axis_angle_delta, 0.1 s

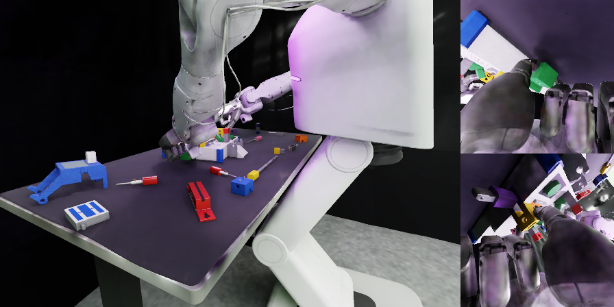R 488 -80 75, -13 63 -77, -98 -20 0, 28, tips -39 -76 199, -36 -112 198, -18 -75 99, 1 -78 90, 19 -87 80. L 478 168 21, 14 -48 -86, 97 24 2, 31, tips -44 76 197, -44 118 199, -17 75 101, 3 76 93, 21 82 84. Camera -30 775 243, 47 -85 -26, -88 -48 0

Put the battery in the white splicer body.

right position: 0.0 0.0 0.0; rotation: -0.68 -0.66 0.34 0.1; gripper: 1.9; thumb: 0.0 0.1 0.0; index: 0.0 0.0 0.0
left position: 0.0 -0.4 0.0; rotation: -0.63 0.58 -0.52 0.2; gripper: 2.3; thumb: 0.0 0.0 0.0; index: 0.0 0.0 0.0; ring: 0.0 0.0 0.0
